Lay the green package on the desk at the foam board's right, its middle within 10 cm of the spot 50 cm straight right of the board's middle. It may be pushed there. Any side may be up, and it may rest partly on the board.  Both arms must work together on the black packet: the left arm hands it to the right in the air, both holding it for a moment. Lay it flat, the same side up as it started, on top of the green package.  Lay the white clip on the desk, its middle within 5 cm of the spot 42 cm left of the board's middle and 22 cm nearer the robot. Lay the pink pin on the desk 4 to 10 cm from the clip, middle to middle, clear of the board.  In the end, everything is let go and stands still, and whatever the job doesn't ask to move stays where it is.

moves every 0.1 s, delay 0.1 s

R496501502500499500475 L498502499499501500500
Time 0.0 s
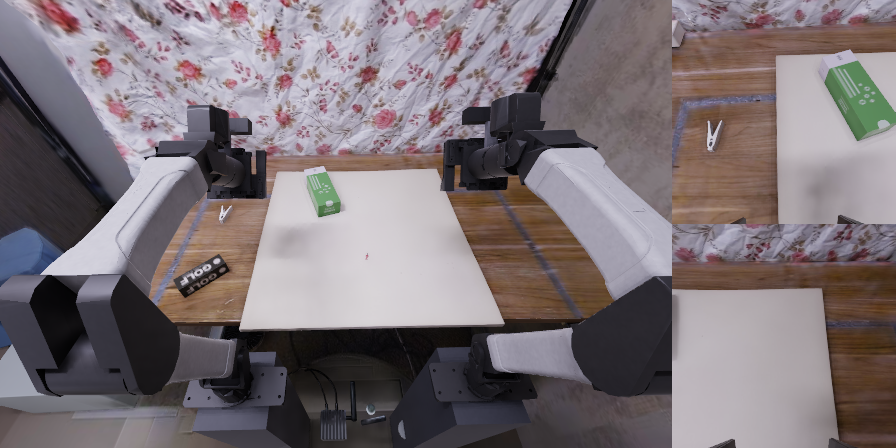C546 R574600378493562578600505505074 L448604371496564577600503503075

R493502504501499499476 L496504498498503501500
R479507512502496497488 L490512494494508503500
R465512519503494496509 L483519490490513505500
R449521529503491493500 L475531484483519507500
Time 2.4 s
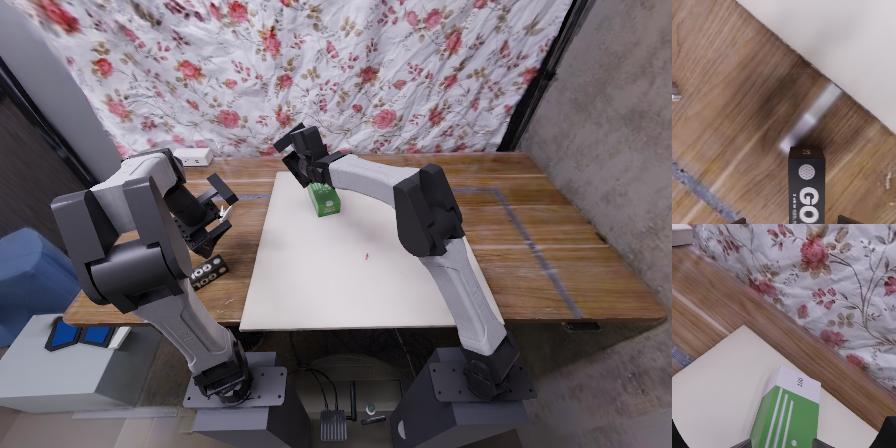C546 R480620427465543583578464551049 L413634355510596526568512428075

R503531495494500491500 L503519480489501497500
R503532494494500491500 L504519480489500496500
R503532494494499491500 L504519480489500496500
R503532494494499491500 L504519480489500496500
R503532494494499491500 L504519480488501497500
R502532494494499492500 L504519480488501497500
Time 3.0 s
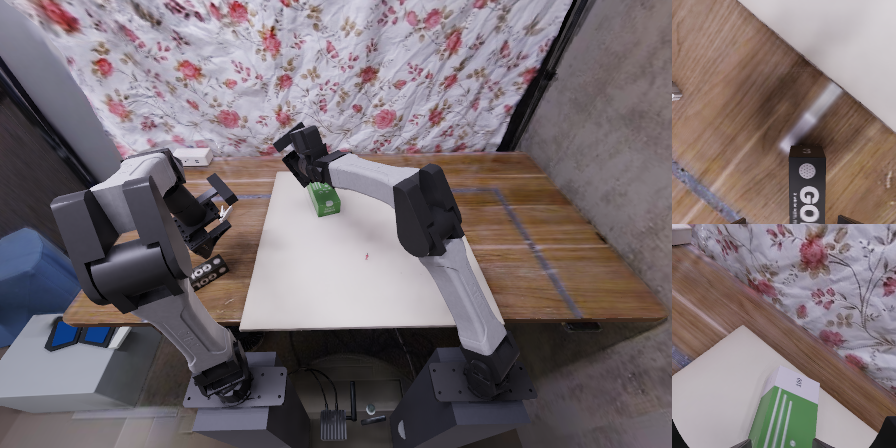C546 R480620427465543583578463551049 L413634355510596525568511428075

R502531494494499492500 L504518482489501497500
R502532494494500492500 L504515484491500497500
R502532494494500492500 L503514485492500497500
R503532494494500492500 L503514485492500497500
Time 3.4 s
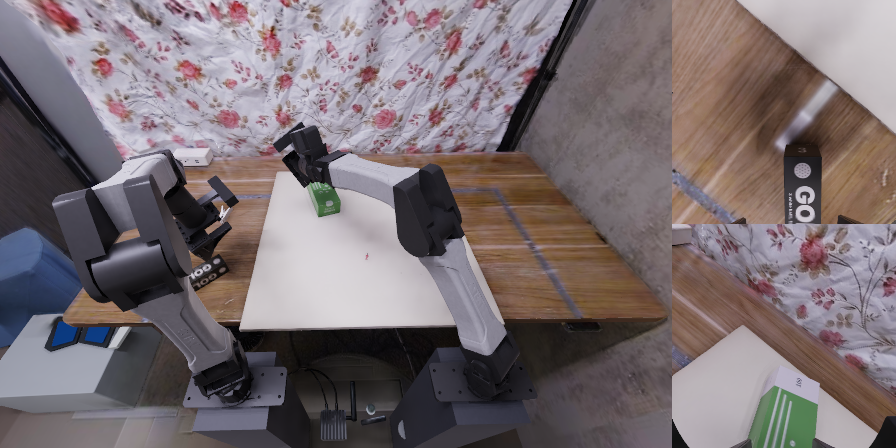C546 R480620427465543583578463551049 L413635354511597523568510427075

R503532494494499492500 L504514485492500497500
R502532494494499492500 L504514485492501497500
R502532494494499492500 L504514485492501498500
R502532494494499492500 L504514486492501498500
R502532494494499492500 L504514486492500498500
R502532494494499492500 L504513487492501498500
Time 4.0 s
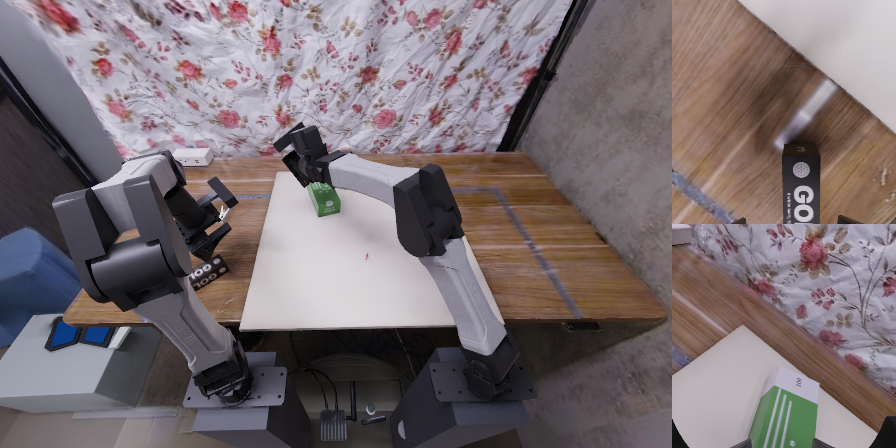C546 R480620427466543583578463551049 L413636354511597522568509427075

R502529494494500492500 L504513487492501498500
R502522494495500494500 L504513487492500497500
R502511496498500496500 L504513487492500497500
R502499499 L504513487492501497500
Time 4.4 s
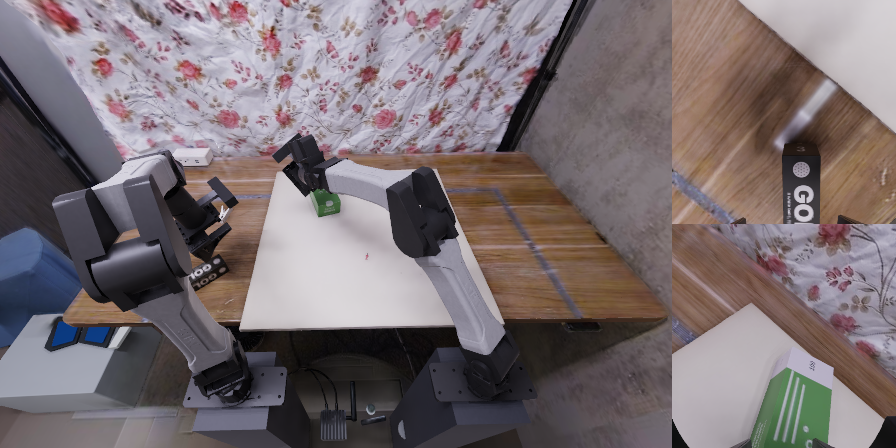C546 R480629425468550580574461554049 L413636353511597522568509427075

R502495501 L504512487492501498500
R502495501 L504512487492500498500
R502495501 L504512487493500498500
R500497505 L504515487493500498500
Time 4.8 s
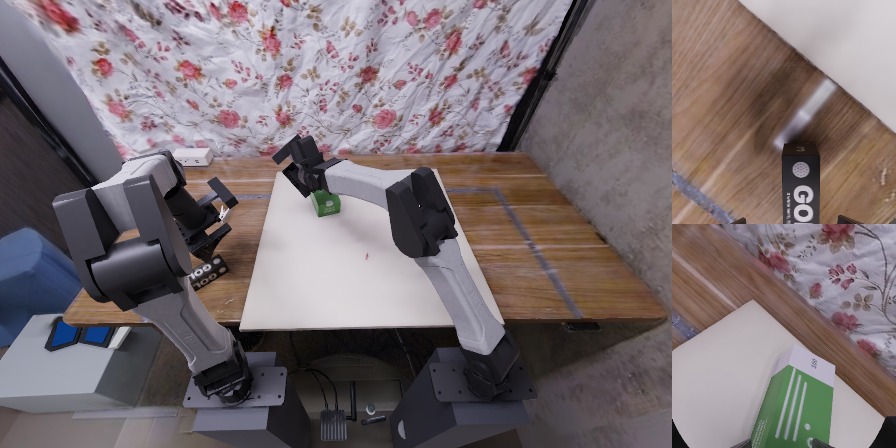C546 R480629425468550580574460554049 L413636353511597522568509427075

R499498509 L504519487493500498500
R495504520 L504530487493500498500
R492512530 L503540490494499498500
R494525527 L502547493495499499500
R500537519 L501550497497498499500
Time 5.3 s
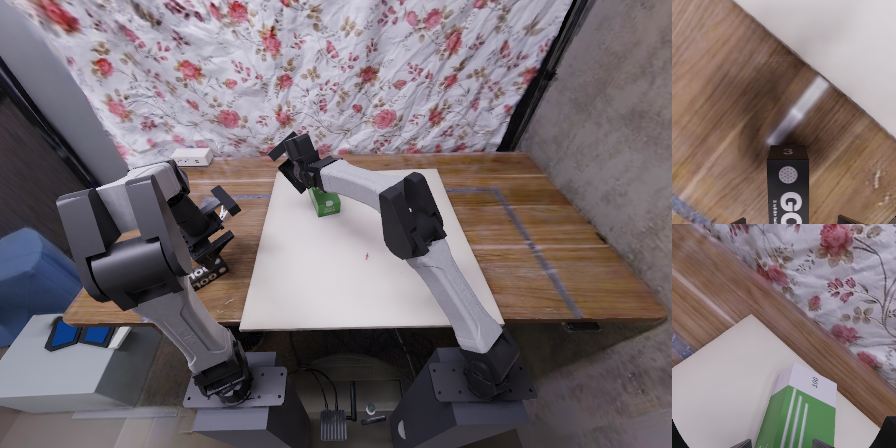C546 R475629431467547582575460553049 L415642350513598518568504427075

R507543510496500498500 L499543500
R507539508 L499536502
R504531508 L498525503
R502528508502500503500 L499519501
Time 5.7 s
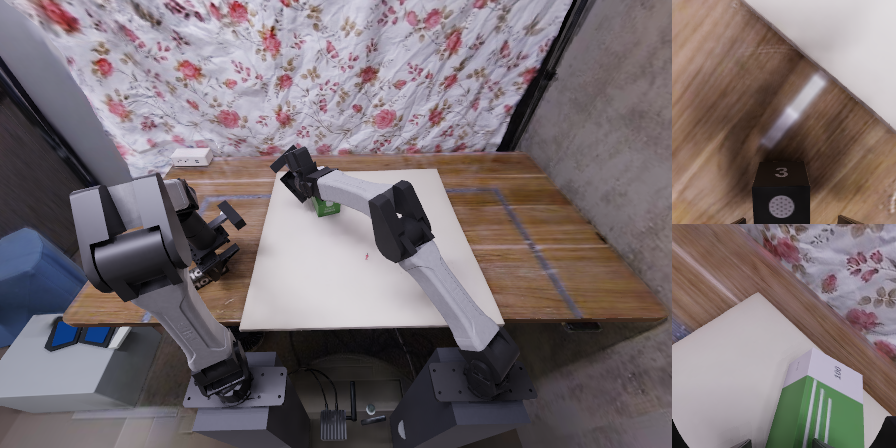C546 R475641432469551580573459554049 L415652350514598517568503427075

R501525508501500503500 L500515499
R503527506 L501514496497498500500
R507526503 L502514494496498499460
R512524501 L503514493496499499460
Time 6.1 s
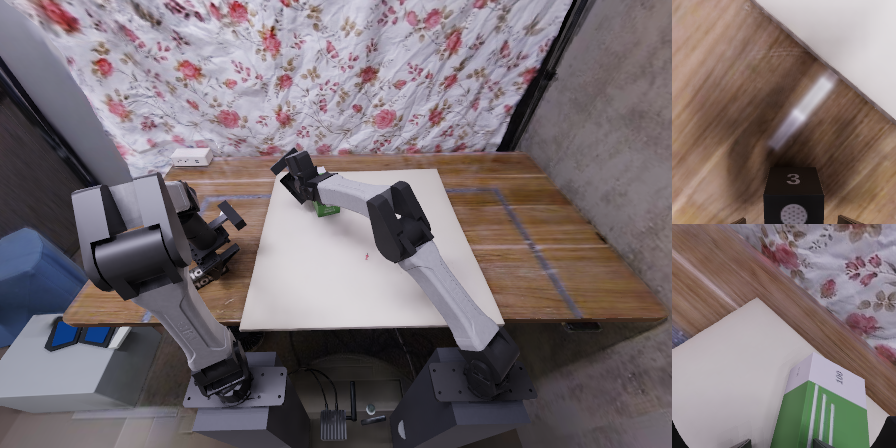C546 R474642434468547582575459553049 L414653352512597520568506427068

R525523497497500499500 L503513492496499499460
R538520493495501499500 L503513492496499499461
R558519487493502498500 L503513491495499499469
R574519484492504497500 L504513491495499499469
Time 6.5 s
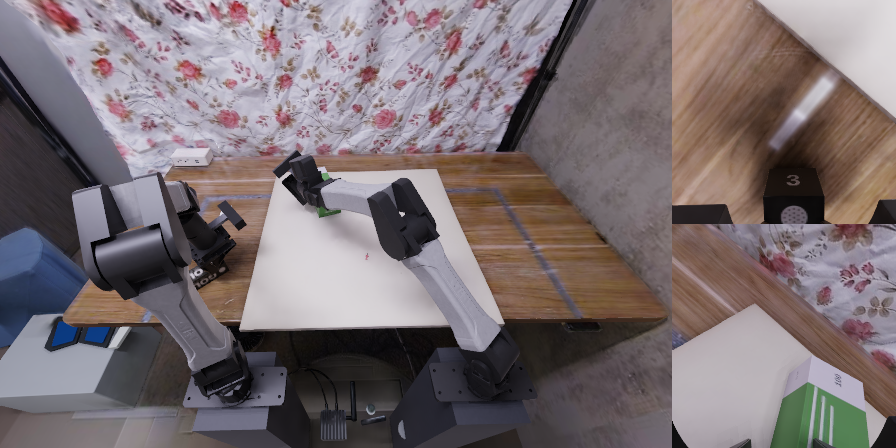C546 R477642433465542584575459552049 L414653352512597520568506427032

R586521482492505496500 L504513491495499499469
R590520483492505496500 L504513491495499499490
R590520482493505497500 L503513491495499499490
R589521480493504497500 L503513491495498499490
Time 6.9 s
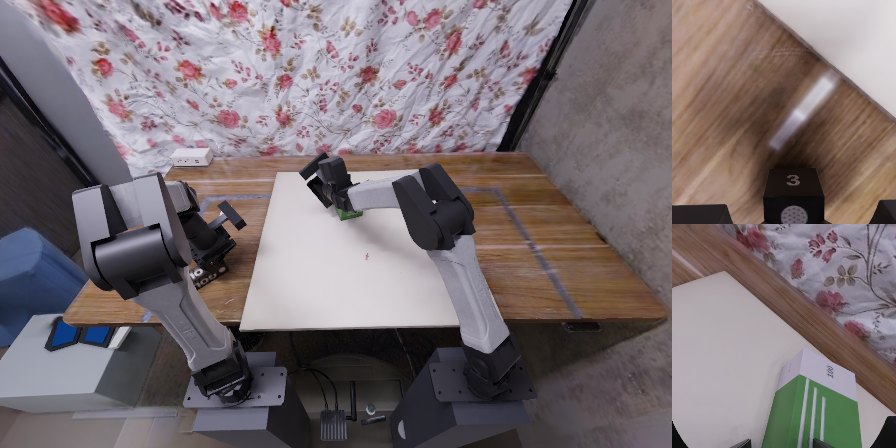C546 R498642429468543584576459550049 L414653352512597520568506427032

R587520477493504497500 L503509491495498499490
R586520476492504497500 L503506491495498499490
R585520474492503498500 L503495491495498499490
R584520473492503498500 L503484491496498499490
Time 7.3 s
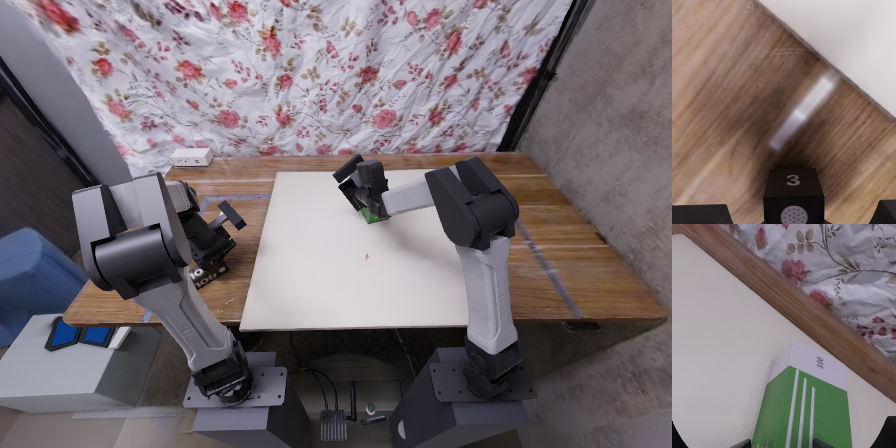C546 R522642426471543586578458547049 L414653352512597520569506427032

R584520472492503498500 L503475490495499499490
R582520471492503498500 L502466493497499499490
R581520469492503498500 L501468496
R580520468492502499500 L501474496
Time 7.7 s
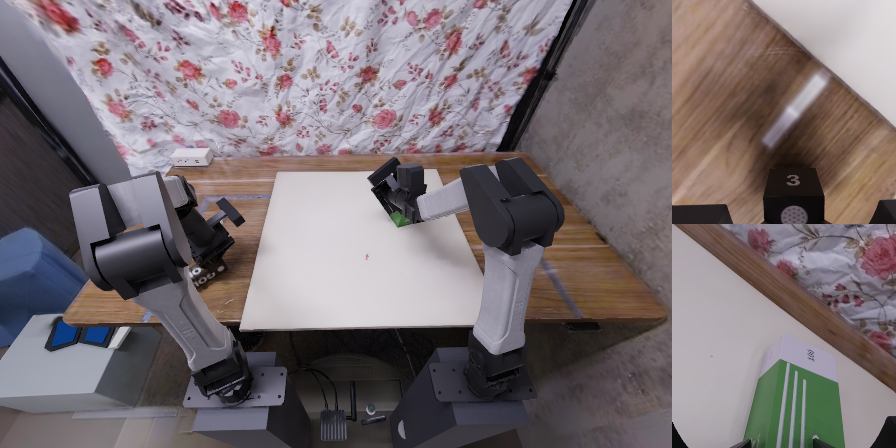C546 R547642422474543587579458544049 L414649351513598516569503428032

R579519467492502499500 L503481494
R578519466492502499500 L502486494
R575520465491502499500 L502487497
R573521465491501500500 L501487499
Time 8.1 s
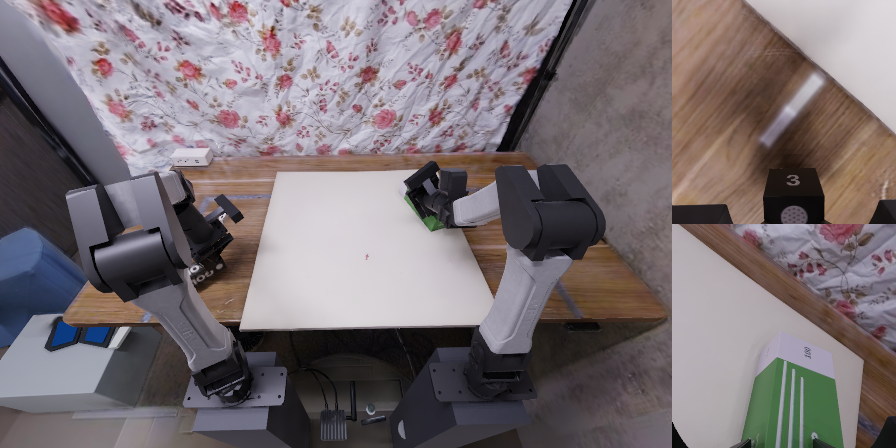C546 R575642416479543588580456541049 L415647350514598515569501428032

R571523464491501501500 L500487500
R570525463491501501500 L500487500
R568526461491501502500 L500487500
R566526461490501502500 L500487500
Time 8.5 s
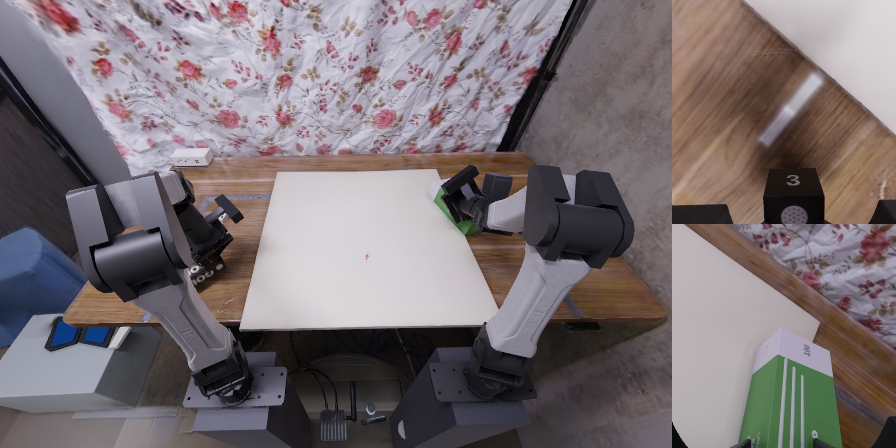C546 R597643412483543589581455537049 L415647350514598515569501428032

R562524463491499503500 L500487500
R559523467492498504500 L500487500
R557521471492498504500 L500488500
R555518472493499505500 L500492500
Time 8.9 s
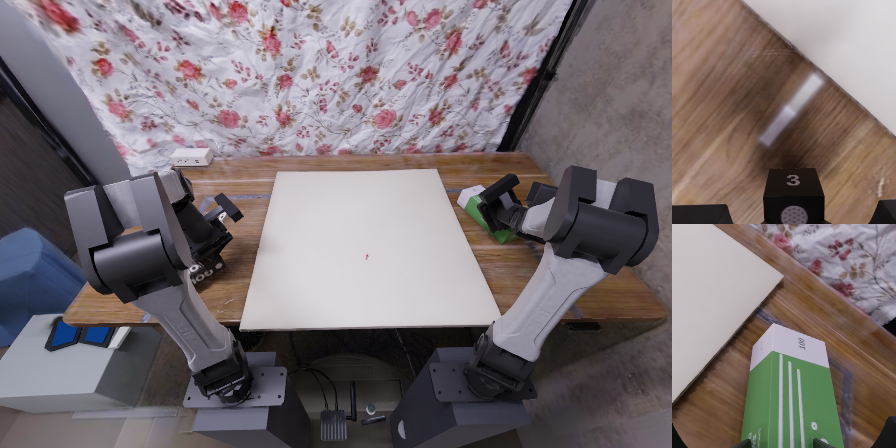C546 R624645404487545589581454535050 L415645350513598516569502428032

R543518474493499505500 L500497499
R532518477493499506500
R515518481493498506500
R506518485493499506500
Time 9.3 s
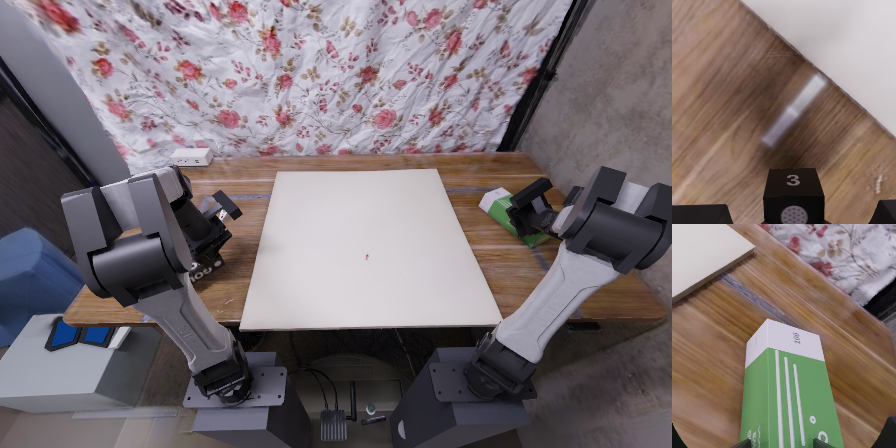C546 R638645401488545588581453535050 L415644350513598517569503428032

R500518486494500506500
R499518487494501506500
R499518487494501507500
R499518487494502507500
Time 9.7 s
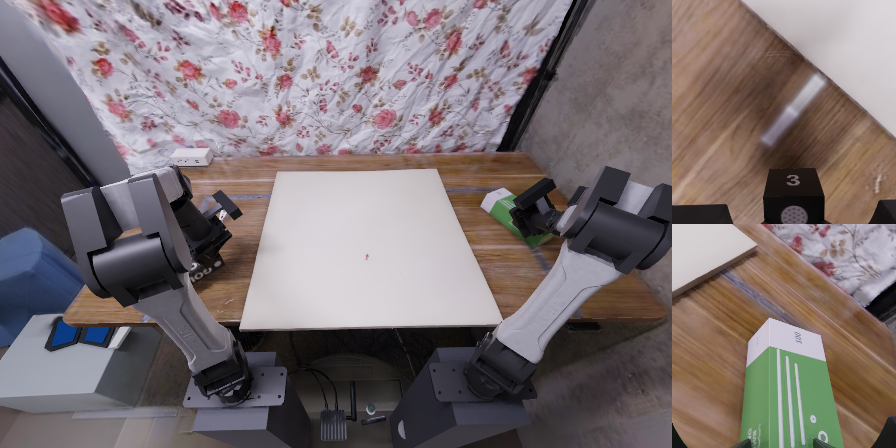C546 R639645401486546588580453537050 L415644350513598516569503428032

R499518487494502507500
R499518487494502507500
R499518487494502507500
R499518487494502507500
R499518487494502507500
R499518487494502507500
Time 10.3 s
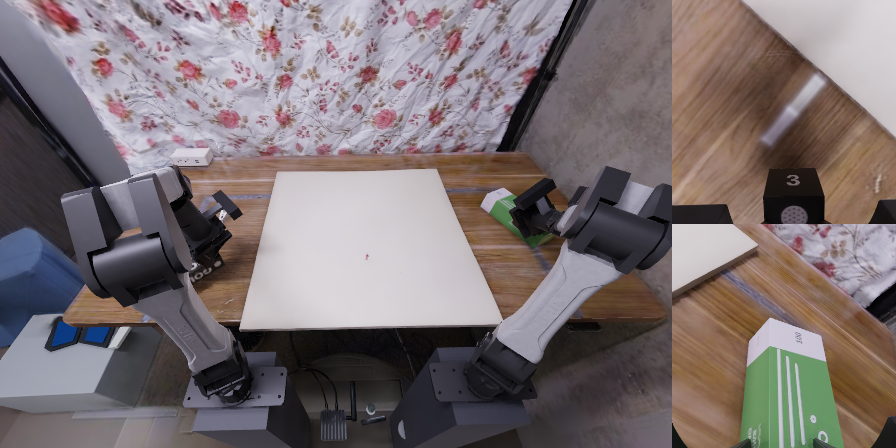C546 R639645401485546588580453538050 L415644350513598516569503428032

R499518487494503507500
R498517488494503506500
R498516488494503505500
R498517489494503505500
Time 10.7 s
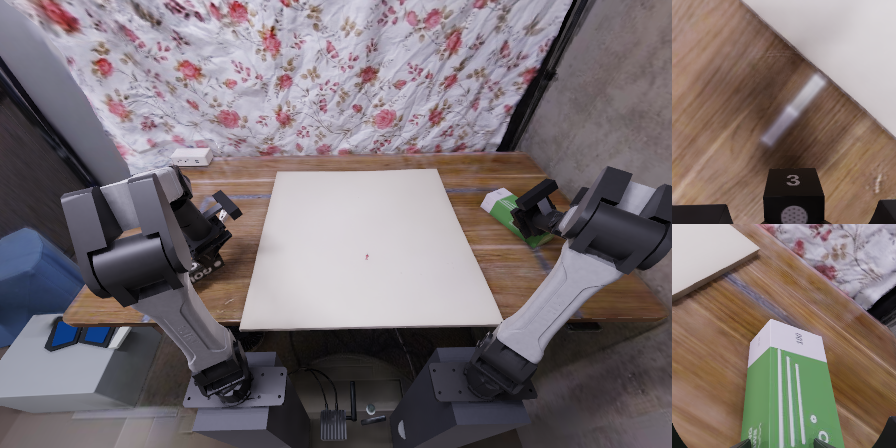C546 R639645400484545588580454538050 L415644350513598516569503428032

R498517489494503505500
R497514488494503505500
R496511488494503505500
R494500487493503506500
R492489486493504506500
R488473484493508508500
R485457484494511510500
R480443486496517513500
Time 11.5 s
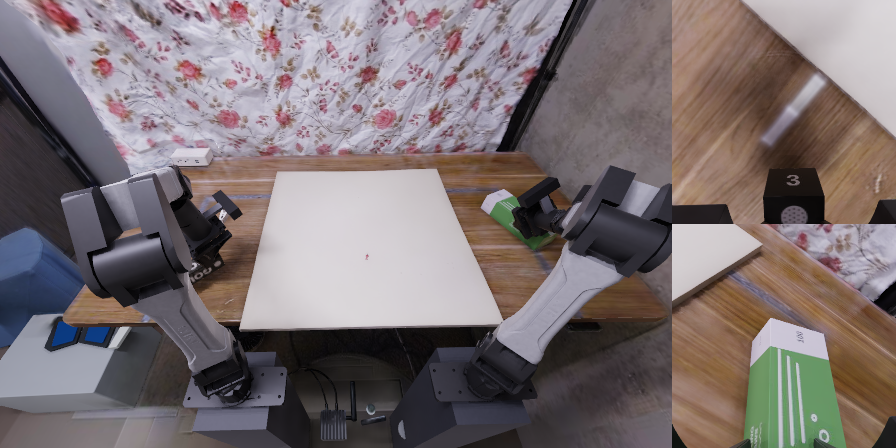C546 R638644397484550585584461539050 L415644350513598516569503428032

R477432490498522514500
R469430490500526515524
R460433488501528516524
R452444482502530517513
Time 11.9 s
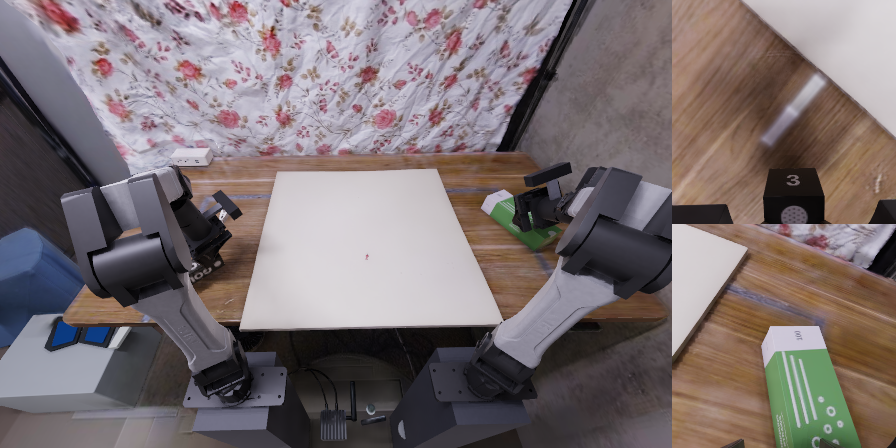C546 R630631390494557582596481520076 L415644350513598516569503428032

R446458475501532519500
R450472473500529518500
R458479476500526516500
R474482485502520511500
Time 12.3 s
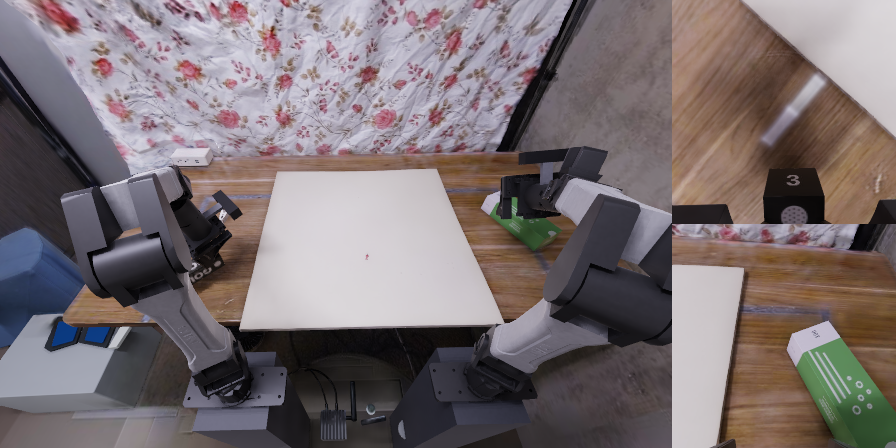C546 R617624382503560580600496499074 L415644350513598516569503428032

R485484491503515506500
R492485498505509503500
R495484501506505500500
R496482504508502498500
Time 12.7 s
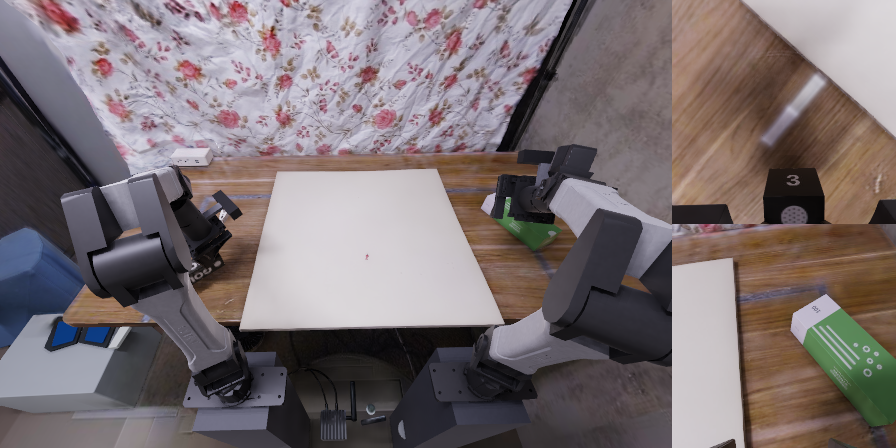C546 R613625377509565575599505485074 L415644350513598516569503428032

R496480506509501497500
R496480507509500497500
R496480507509500497500
R496479507509500497500
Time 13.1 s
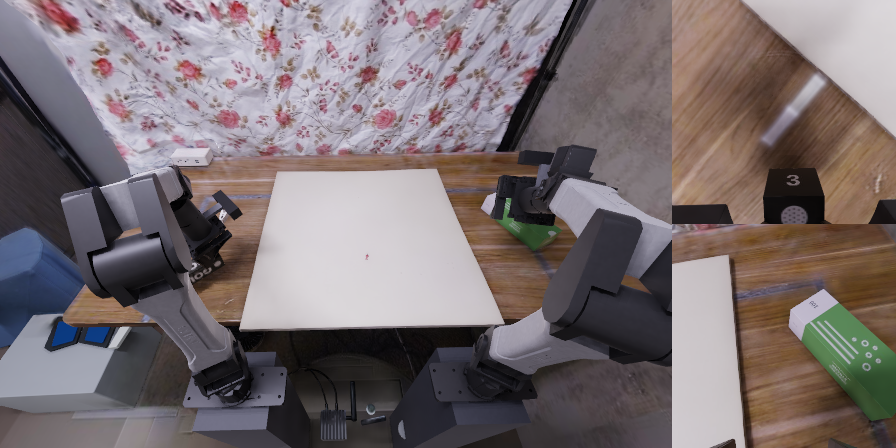C546 R614625377509566574598505483074 L415644350513598516569503428032

R496479507510500497500
R496479508510500497500
R496479508510500496500
R496478508510499496500
R496478508510499496500
R496478508510499496500
R496478508510499496500
R496478508510499496500
R496478508510499496500
R496478508510499496500
